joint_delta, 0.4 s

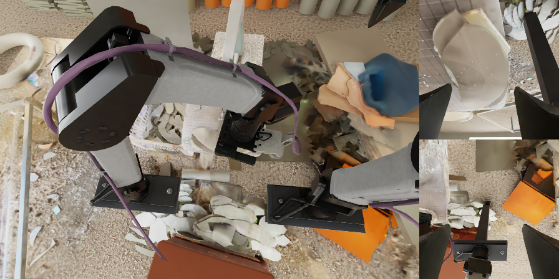R joints -12 86 111 -88 -6 -9, 272 -274 816, 46 2 -89, -2 -100 -3, 85. L joints -63 104 64 -55 -2 38, 147 10 532, 0 10 -100, -98 19 2, 75. Camera -75 0 1073, 38 9 -92, 9 -99 -5

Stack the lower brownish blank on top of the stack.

R500500500500500500501 L497336438447499405499
